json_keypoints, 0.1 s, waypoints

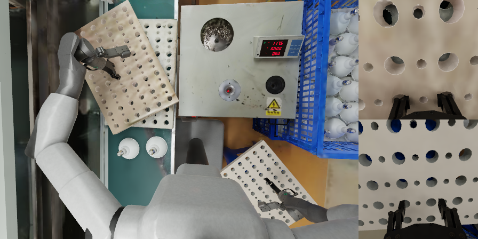R -130 -458 -148, 0 0 -100, 74 68 0, 59. L 472 434 65, -2 1 -100, -86 -51 2, 42. Camera 294 29 818, -6 10 -99, 5 -99 -10
{"right": {"points": [-130.7, -457.9, -28.5, -159.3, -485.0, -148.6, -101.1, -431.4, -148.4]}, "left": {"points": [474.8, 432.8, 184.6, 445.4, 418.3, 65.1, 498.7, 449.5, 64.2]}}

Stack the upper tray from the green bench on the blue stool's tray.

{"right": {"points": [-130.5, -458.0, -28.6, -159.1, -485.6, -148.7, -100.4, -430.9, -148.5]}, "left": {"points": [476.7, 433.5, 196.9, 466.6, 430.4, 77.0, 483.9, 440.5, 76.9]}}
